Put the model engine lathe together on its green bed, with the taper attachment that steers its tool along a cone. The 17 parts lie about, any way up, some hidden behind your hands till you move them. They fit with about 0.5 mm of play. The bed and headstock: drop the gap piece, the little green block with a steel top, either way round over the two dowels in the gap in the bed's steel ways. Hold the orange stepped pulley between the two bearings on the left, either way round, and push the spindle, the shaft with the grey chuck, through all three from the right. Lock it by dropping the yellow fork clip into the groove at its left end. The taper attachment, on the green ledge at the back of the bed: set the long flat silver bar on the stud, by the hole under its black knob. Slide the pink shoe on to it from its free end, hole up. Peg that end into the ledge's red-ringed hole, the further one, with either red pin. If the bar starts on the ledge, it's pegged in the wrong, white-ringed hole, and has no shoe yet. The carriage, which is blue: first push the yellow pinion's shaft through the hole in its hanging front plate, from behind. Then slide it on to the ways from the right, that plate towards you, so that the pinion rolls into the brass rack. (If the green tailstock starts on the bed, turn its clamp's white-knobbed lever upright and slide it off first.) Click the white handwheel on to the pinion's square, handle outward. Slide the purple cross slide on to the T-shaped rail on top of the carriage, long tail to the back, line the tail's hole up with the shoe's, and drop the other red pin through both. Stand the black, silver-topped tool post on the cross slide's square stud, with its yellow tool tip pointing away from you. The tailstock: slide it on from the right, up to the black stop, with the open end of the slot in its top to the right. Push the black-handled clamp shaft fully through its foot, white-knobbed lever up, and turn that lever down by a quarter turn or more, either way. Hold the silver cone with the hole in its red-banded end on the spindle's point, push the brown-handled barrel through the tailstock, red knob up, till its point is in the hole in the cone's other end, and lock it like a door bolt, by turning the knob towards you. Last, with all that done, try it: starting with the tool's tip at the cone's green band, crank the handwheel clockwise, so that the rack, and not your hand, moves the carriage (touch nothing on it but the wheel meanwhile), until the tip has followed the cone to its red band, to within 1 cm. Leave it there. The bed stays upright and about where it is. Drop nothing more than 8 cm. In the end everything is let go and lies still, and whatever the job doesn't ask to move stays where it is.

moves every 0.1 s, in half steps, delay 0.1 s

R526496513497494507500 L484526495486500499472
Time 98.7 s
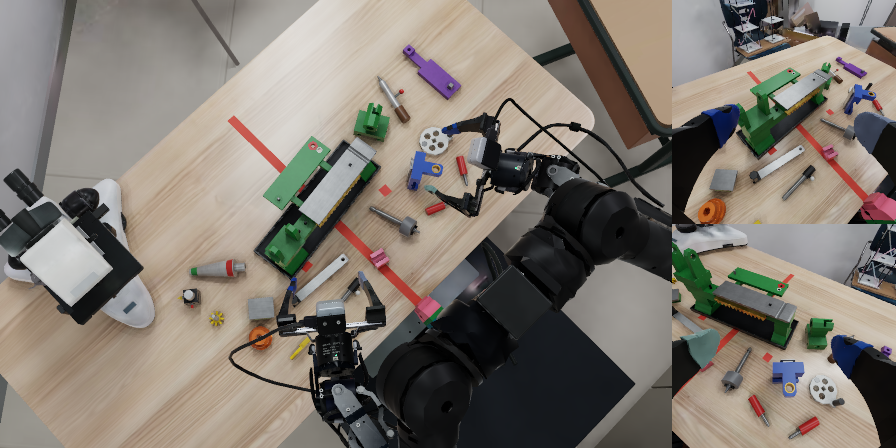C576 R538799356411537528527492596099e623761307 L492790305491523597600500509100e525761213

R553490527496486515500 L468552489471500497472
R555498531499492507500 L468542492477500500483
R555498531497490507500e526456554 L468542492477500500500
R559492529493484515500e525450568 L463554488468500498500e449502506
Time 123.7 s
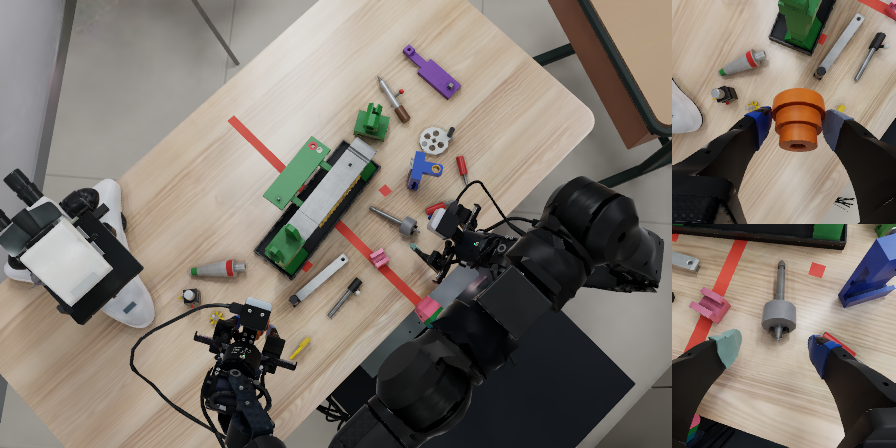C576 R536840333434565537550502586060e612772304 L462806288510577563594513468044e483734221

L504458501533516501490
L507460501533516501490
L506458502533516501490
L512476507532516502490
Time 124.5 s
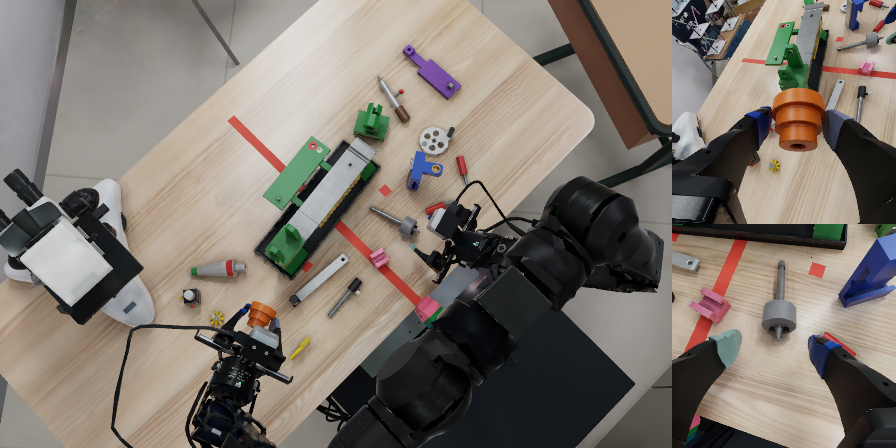C576 R536840333434565537551502586060e612772304 L467797291528541587584533457044e482737222

L496518499512504502490
L497514500509504502490
L500514500510504500490
L499516502513504500490
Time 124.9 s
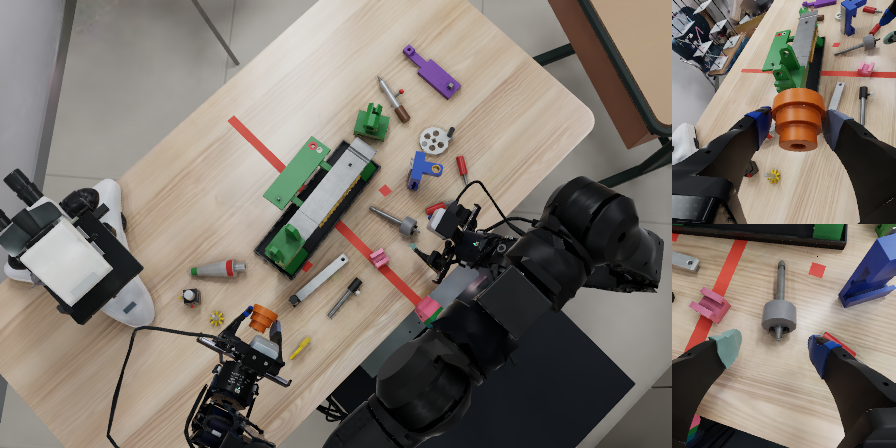C576 R536840333434565537551502586060e612772304 L467801291531536588582536456044e482743224

L499514502512504502490
L496514502512504502490
L497514500512506502490
L496510502507502501490
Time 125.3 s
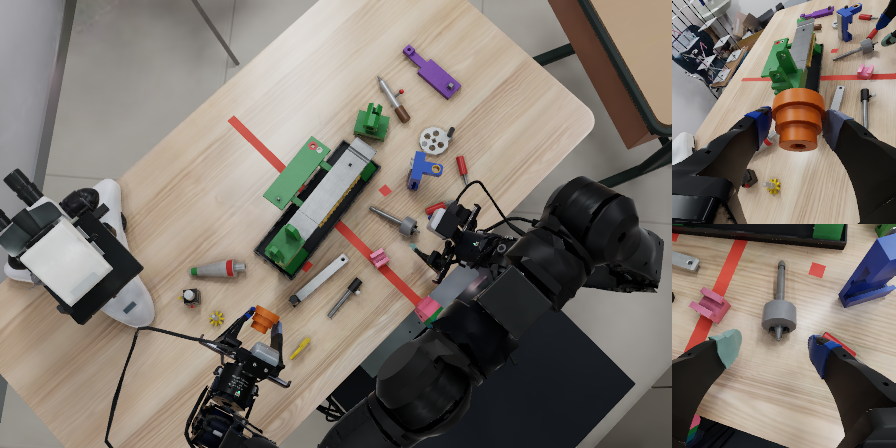C576 R536840333434565537550502586060e612772304 L467804291534528590581540456044e482749227

L496502502
hold
hold
hold
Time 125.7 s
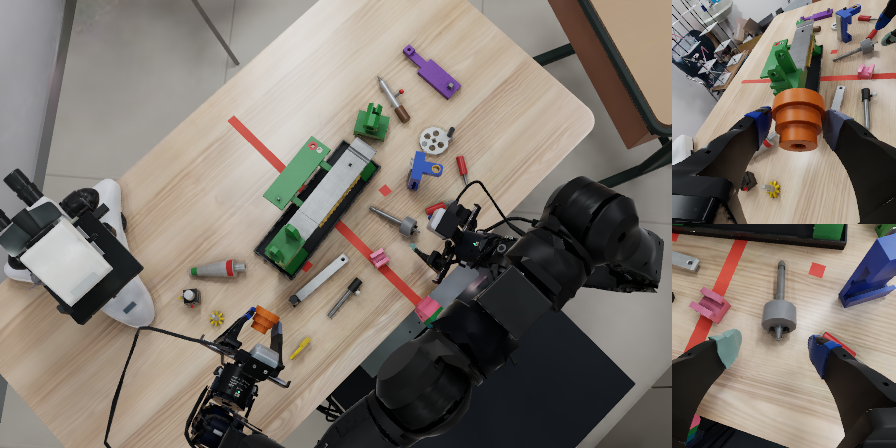C576 R536840333434565537550502586060e611772304 L467805291535527590580541457044e482751228

hold
R491510505503500500500
R483518512
R483516512
R483510512
R487510507
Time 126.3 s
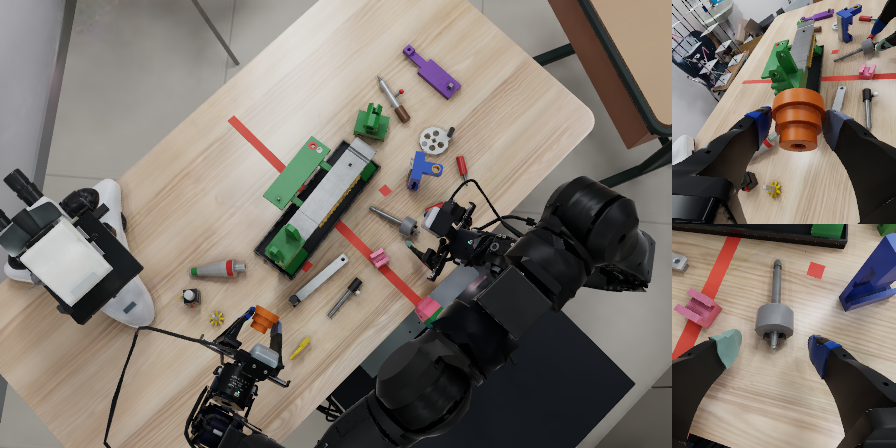C576 R534844336435565539551500586060e609774305 L467804291535527590580541457044e482751228

R485508506
R490504502
R490504502
R490508502
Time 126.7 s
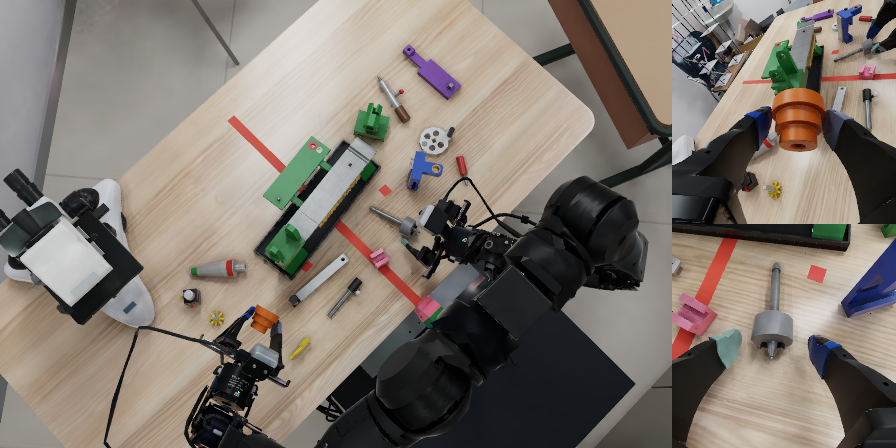C576 R533845337435565539551499586060e607776306 L467804291535526590580541457044e482751228

R486508504
R489506504500500503500
R493502502500502503465
R497502497499500502465
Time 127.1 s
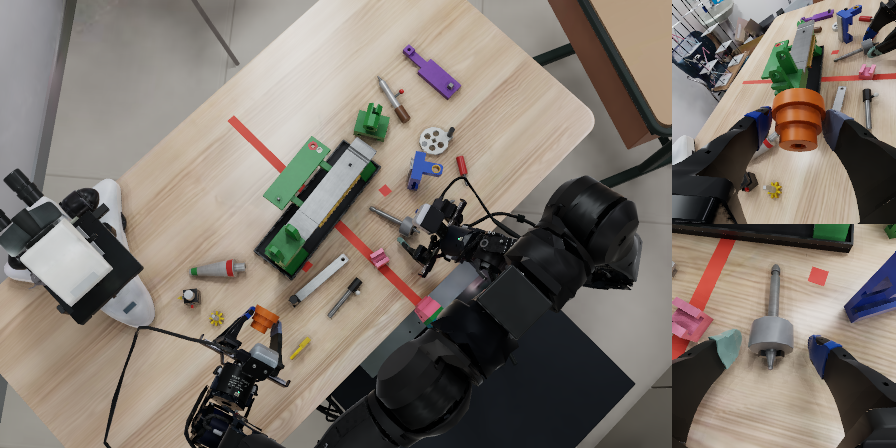C576 R531847338435565539551500586046e605777306 L467804291535526590580541457044e482751228

R498500499499500502479
R498500499499500502490
R500500500499500502490
R500498500499500502490
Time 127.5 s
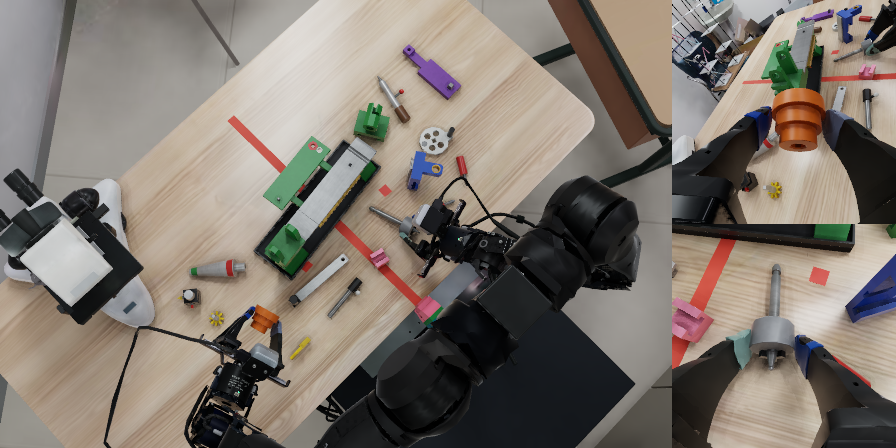C576 R531847337434565539551500586036e605777306 L467804291535526590580541457044e482751228

hold
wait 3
R498480499502498501490 L506490528500504503490
R497458500502494501490 L511480553499508504490
R496454502503494503490 L515474555500508503490
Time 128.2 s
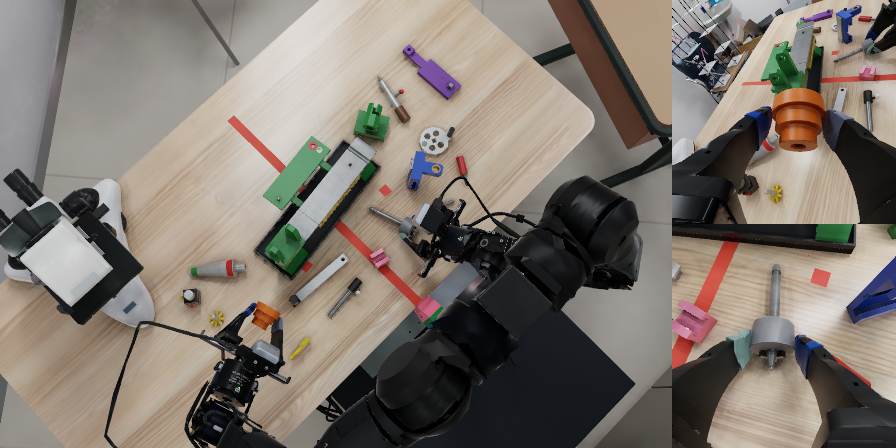C576 R530844337433565537550501587036e606776307 L468803296537528589579542455044e481751229

R489458504509484505490 L514480560502506504490
R486462504512476504490 L516488567500508503490
R485468506512476504490 L514488562500508503490
R483468505511476506490 L514494562502508504490
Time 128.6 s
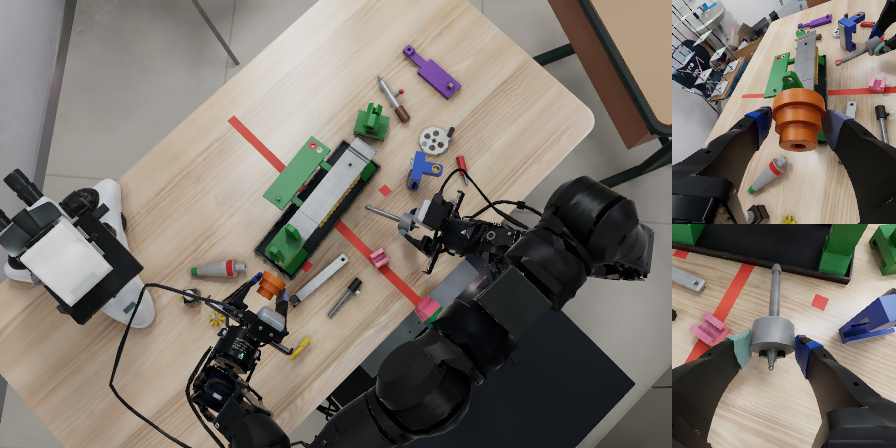C576 R529837337428561532539498592036e610774310 L471800308541528587576543451044e480753233

R478464505512472507490 L513502567501508506490
R478466508514476508490 L512502561500506503490
R477466510514476508490 L512510558500506503490
R477466507513472506490 L512522561499506504490
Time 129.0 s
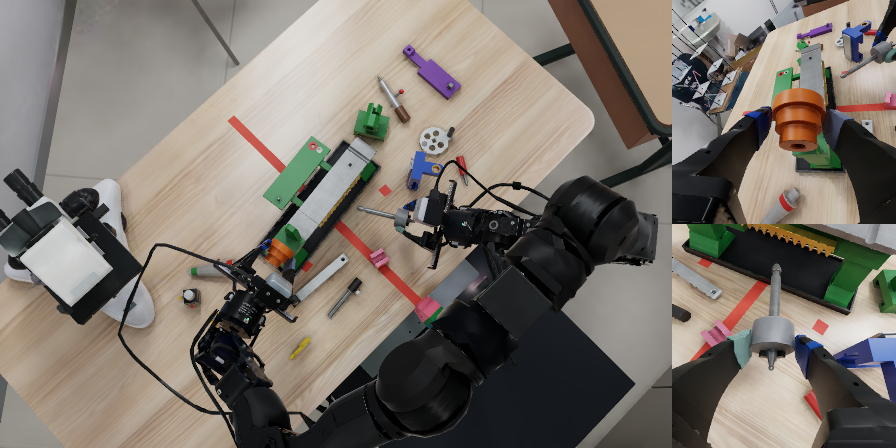C576 R526832338421557523523493597036e611773316 L474800320544528585572546448044e479757240

R477466510513476506490 L512522556497506503490
R471462510514474508490 L506512528
R468458508515466510490 L498506506
R462454513518462512490 L493506497
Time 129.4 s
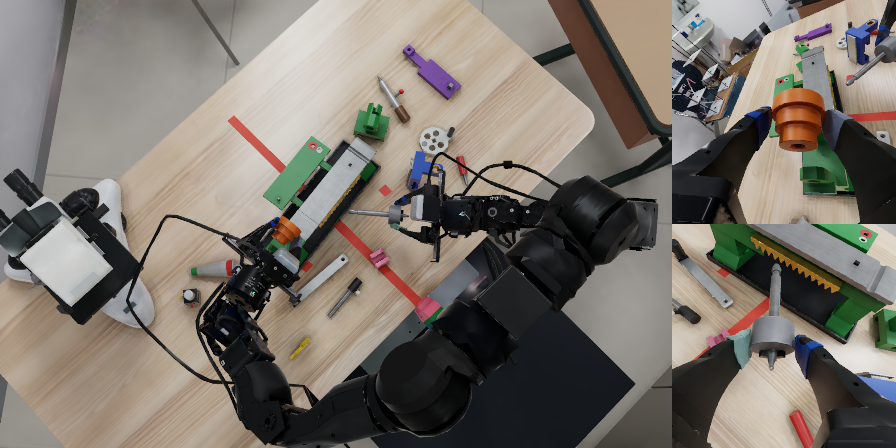C576 R521826339415552510503486599036e611772322 L476803328546528584570547446044e479761246

R460458514520464511490 L497504497
R459462516518464509490 L497502497
R461466517518464509490 L497502497
R458468520520464511490 L497502497
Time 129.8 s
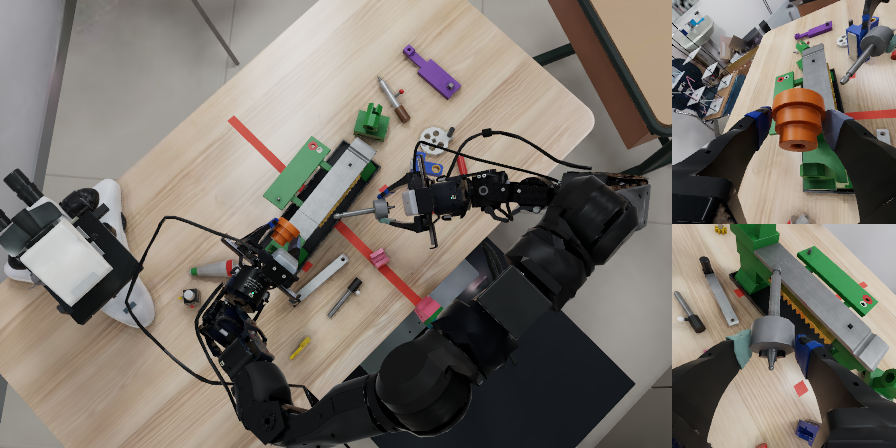C576 R514819340411546492479475594036e607771331 L476803328546529584570547445044e478760246

R457470519518464509490
R454474519518466509490
R452474521518466509490
R449478518517466511490
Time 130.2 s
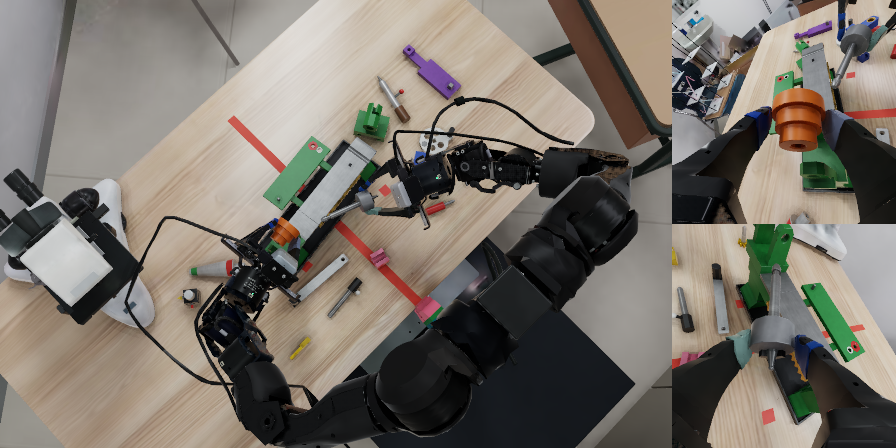C576 R506815342414543474457463582036e599771339 L476803328546529584570547445044e478760246

R447480519517464511490
R463488514511480506490 Le494490501
R466490514511484506490 Le494490501
R468494508509478508490e451484532
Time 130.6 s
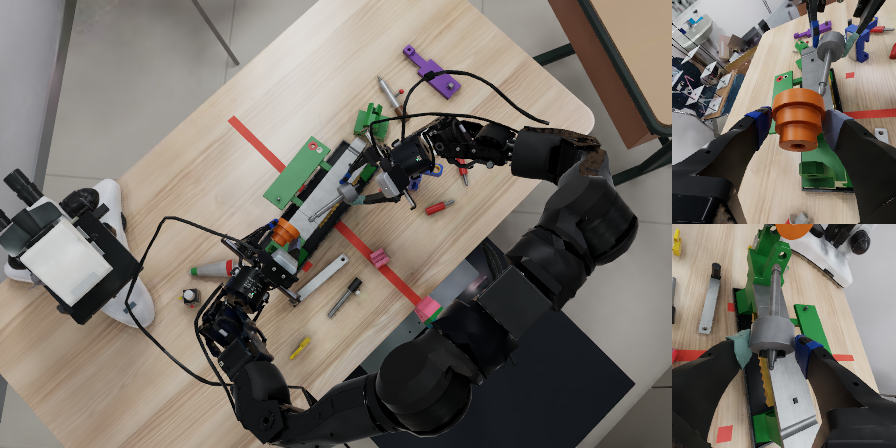C576 R499813344417542462445455570036e589770346 L476803327547530583569546445044e478760246

R466494511511478506490e444480535
R474492513509488505490
R478494508506490505490
R482500503505488504490
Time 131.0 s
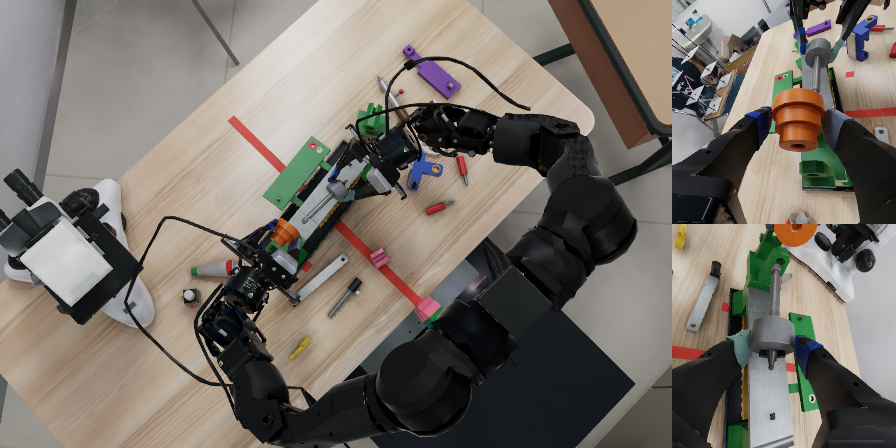C576 R495812346421542455439451562036e582768349 L476803327546530584569546445044e478759246

R481502505505488504490
R481500505506488505490
R481500505506488505490
R481500505506488505490
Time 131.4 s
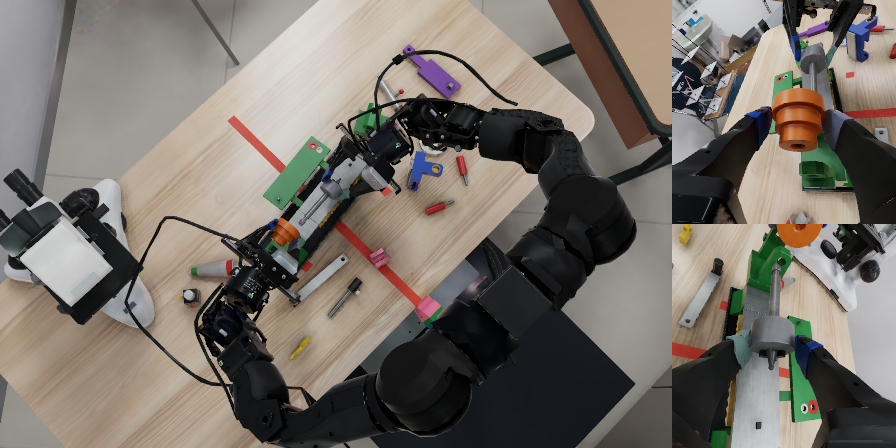C576 R493813346424542450435448555036e577767350 L476803327546529584570546445044e478759246

R485498503505492504490
R490496500
R496496499
hold
